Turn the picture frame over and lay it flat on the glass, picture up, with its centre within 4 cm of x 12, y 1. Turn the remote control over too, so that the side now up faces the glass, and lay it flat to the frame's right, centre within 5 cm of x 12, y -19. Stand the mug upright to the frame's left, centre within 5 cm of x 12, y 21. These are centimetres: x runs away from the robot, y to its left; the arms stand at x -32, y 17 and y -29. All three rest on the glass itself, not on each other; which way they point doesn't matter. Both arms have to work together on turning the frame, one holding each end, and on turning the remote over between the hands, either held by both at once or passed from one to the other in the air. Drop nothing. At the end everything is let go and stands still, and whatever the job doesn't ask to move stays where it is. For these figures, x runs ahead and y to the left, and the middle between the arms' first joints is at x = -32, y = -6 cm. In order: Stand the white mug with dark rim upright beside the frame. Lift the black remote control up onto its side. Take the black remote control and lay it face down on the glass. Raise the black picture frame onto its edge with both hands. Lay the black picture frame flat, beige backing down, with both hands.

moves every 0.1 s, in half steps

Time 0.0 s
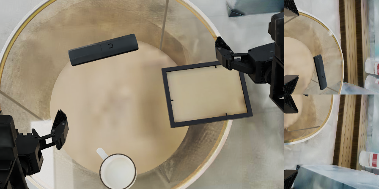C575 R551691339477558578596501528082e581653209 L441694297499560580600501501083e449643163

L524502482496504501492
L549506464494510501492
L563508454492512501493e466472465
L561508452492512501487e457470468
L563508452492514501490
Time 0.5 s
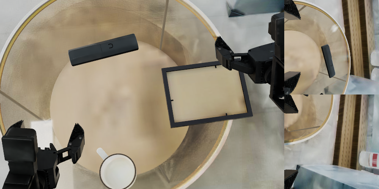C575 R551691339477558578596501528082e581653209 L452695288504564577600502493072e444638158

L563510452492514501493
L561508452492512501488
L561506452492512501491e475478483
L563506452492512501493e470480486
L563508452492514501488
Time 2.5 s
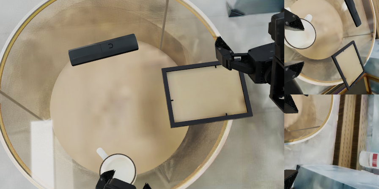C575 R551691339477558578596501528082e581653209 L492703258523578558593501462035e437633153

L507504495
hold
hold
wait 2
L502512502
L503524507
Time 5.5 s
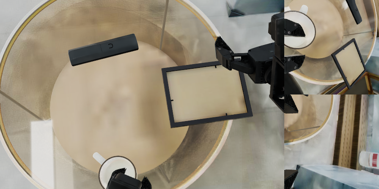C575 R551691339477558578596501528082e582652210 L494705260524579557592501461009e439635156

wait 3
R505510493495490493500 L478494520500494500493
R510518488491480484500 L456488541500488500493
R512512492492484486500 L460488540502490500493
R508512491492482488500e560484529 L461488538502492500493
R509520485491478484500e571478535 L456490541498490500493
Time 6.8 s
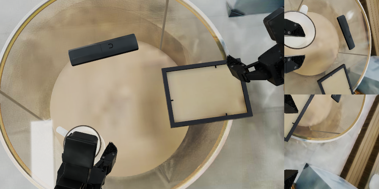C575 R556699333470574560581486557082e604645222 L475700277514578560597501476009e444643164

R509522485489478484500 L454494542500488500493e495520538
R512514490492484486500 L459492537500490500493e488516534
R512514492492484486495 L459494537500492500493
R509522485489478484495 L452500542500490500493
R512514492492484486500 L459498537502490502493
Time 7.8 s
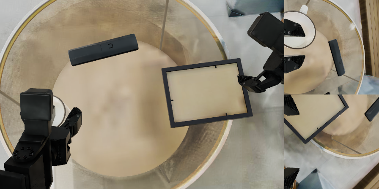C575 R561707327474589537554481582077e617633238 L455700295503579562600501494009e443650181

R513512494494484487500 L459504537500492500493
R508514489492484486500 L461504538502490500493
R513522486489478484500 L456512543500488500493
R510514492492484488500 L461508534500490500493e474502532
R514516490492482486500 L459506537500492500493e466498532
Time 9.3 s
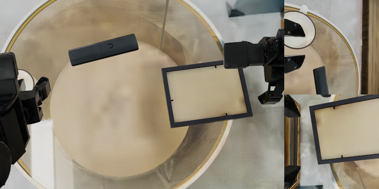C575 R569720318501600506499494600072e616622259 L434712314494579561600500510009e435651197

R507514493496488491500
R504514499497490493500 Le484494497
R501516496495492493500 Le482494499
R502514498495492493500
R502514498495490493500
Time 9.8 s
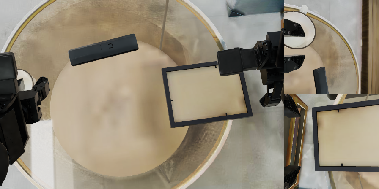C575 R570723317506600503491498600072e614622261 L434712314493579562600501510009e433650197

R504516499495490493500
R502510500499494496500
hold
hold
hold
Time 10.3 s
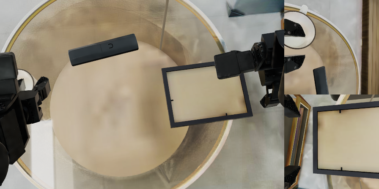C575 R570725317509600501487500599072e612623262 L434712314494579561600500510009e433650197

hold
hold
L498500498500498500521
L498500498500498500521
L500500498500498500518
L502502498500500500508
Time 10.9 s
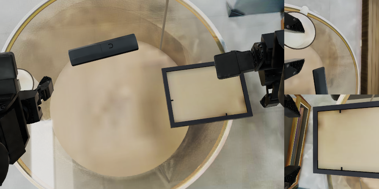C575 R570725317509600502487500599072e612623262 L434712314493578562599501511027e433650197

hold
hold
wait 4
L499478496
L500456490
L499442492
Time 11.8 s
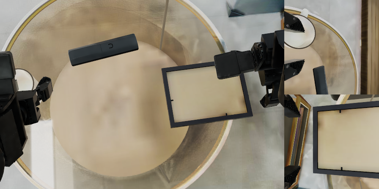C575 R570725317509600502486500599072e612623262 L434706313493579561600501510028e432650197

L501442492
L511466506498514502509
L518488522495528503509e434478537
L521500528493534505515e418468548
L521504528493536505511
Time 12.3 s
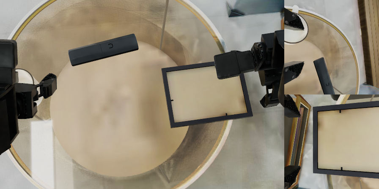C575 R570725317509600502486500599072e612623262 L439702315504581558600503491040e423646204

L525502529495536505516
L523502529495534507512
L523504529493536507515
L523504529493536507511
L521508530495534507513
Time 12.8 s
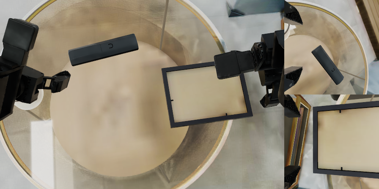C575 R570725317509600502486500599072e612623262 L446703321518585550591505459059e411637218

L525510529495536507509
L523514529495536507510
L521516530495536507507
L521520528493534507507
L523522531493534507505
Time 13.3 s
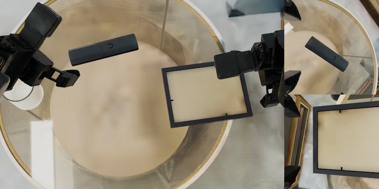C575 R570725317509600502486500599072e612623262 L452708327528589537573505432071e408628233

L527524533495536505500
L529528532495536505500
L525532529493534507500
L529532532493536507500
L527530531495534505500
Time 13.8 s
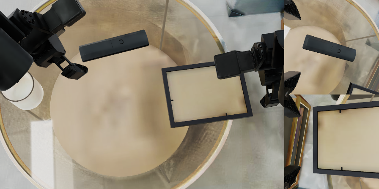C575 R570725317509600502486500599072e612623262 L460717334534592521548503412073e415624247

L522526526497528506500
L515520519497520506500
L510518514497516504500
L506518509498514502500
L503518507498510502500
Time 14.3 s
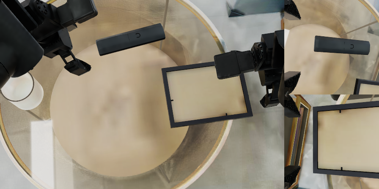C575 R570725317509600502486500599072e612623262 L463722337534593513532501405073e425623255

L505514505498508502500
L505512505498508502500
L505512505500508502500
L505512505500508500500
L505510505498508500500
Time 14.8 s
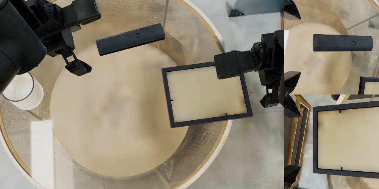C575 R570725317509600502486499599072e612623262 L463726338534594509525500403073e430623258

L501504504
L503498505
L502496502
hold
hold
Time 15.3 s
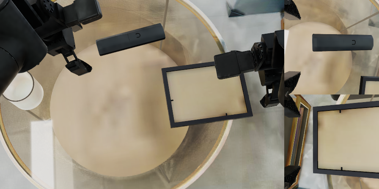C575 R570725317509600502486499599072e612623262 L464726338534594508524500403073e432623259

hold
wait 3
L528500511504498501500
L551498521506498501500
L565496522507500497500
L538496513
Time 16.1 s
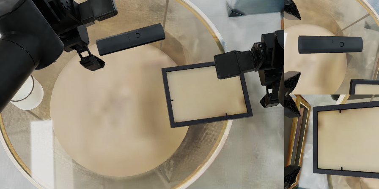C575 R570725317509600502486499599072e612623262 L472726341533594512525503403073e437623261

L523498510504498501500
L526500513
L537498511
L528498511504500499500
L519498509
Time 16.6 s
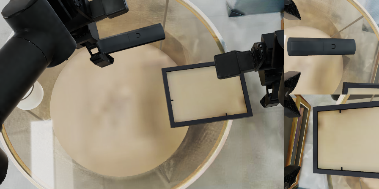C575 R570725317509600502486499599072e612623262 L477725344533593514526506404073e440623262

L517498505
L519500506
L519498507
L517498509504500499500
L513498506
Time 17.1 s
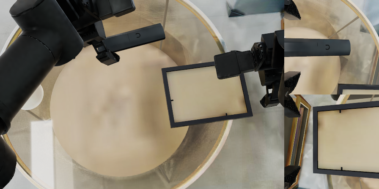C575 R570725317509600502486499599072e612623262 L480725345533593516526507404073e443623263

L506500501
hold
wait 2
L500510500
L498520500
L503528496
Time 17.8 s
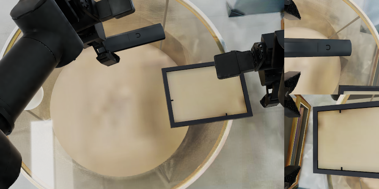C575 R570725317509600502486499599072e612623262 L480728346533593516526508404073e445624263

L505530497
L505518497
L504506499
L504500501500500500460
L504498501500500500460
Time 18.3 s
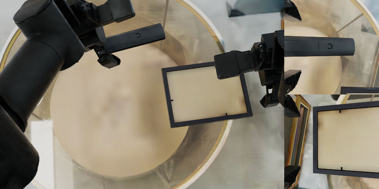C575 R570725317509600502486499599072e612623262 L481731345534593516526507404061e451624263

L504498501500500500462
L498504498500500502478
L495508495498500502488
L495508495498500502488
L495508493500500502488e496504497
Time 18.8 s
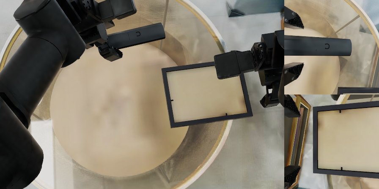C575 R570725317509600502486499599072e612623262 L481729346534593516526507404042e451623264

L495498493e469506492
L496486491
L497460495
L506438501
L507454505
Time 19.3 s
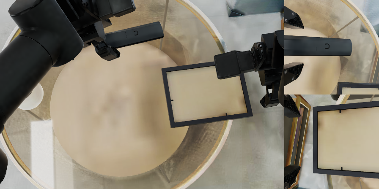C575 R570725317509600502486499599072e612623262 L480723345533593516526507404042e440623262

L505480505
L502496500
hold
L504498501
L504498501
L504498501
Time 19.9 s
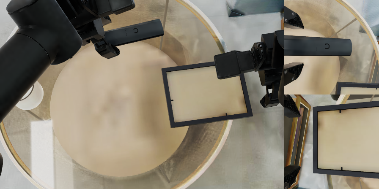C575 R570725317509600502486499599072e612623262 L480722345533593516526507404042e439622262

L506498501
L504498501
hold
hold
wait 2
R496520501
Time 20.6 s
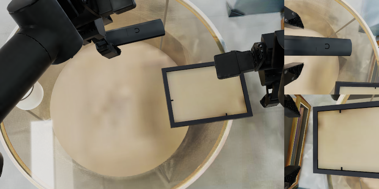C575 R570725317509600502486499599072e612623262 L481721345533593516526507404042e439622262

R494540501
R485538495
R481524493
R459510493
R445506492
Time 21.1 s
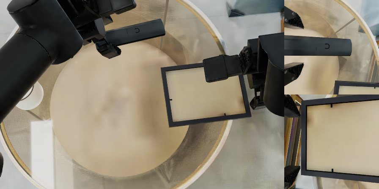C575 R564731317509600502487499599072e606627263 L481721345533593516526507404042e439622262

R433504490498496502500
R434502492
R438500493
R436500493500498500500
R437500491
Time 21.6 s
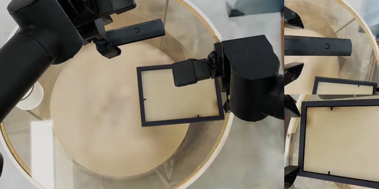C575 R548732315509600502485500599072e595631266 L481721345533593516526507404042e439622262

R437500491500496500500
R437502491
R439502491
R439500491
R437500491500496500500
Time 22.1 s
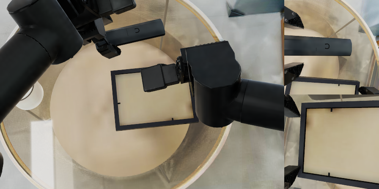C575 R531732313508600502483500599072e583634269 L481721345533593516526507404042e439622262

R439500491
R439502489
R445502490
R451500491
R482492497
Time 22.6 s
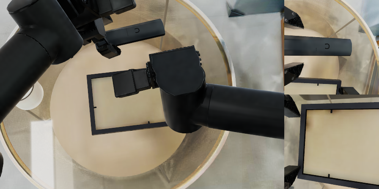C575 R518731310508600502482500598072e572634270 L481721345533593516526507404042e439622262

R502484500
R515452505
R510422502
R501444506
R496482501
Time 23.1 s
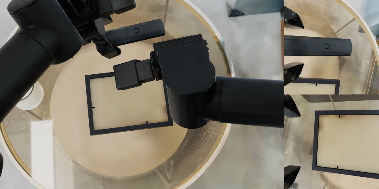C575 R520720311508600502482499598072e577630273 L481721345533593516526507404042e438622262

R499502494
hold
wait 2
R496492501490510508500 L506486491494492491490
R491484504483518517500 L509472481489486480490
R491478517484524523500 L510466479488484476490
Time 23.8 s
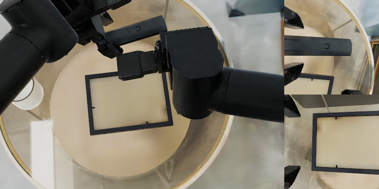C575 R519719311503600496487505599072e578630273 L482718344539591514531502405042e436622261

R492478513482524523500 L510468477486484477490
R490478510482524523500 L514466478486484477490
R490478512482524523500 L514466478488484476490
R492480513482524523500 L510468477488482476490
R492478513482524523500 L511470475486482475490
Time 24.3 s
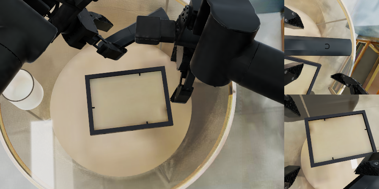C575 R516714313480596480505521598072e582631271 L485709338556582511543483411042e428624257

R492478513482524523500 L514470478488484476490
R492478513482522523500 L512472480488484476490
R494480513482524523500 L510474479488484477490
R494480513482524523500 L509476481488484477490
R492480513482524523500 L511478482486484475490
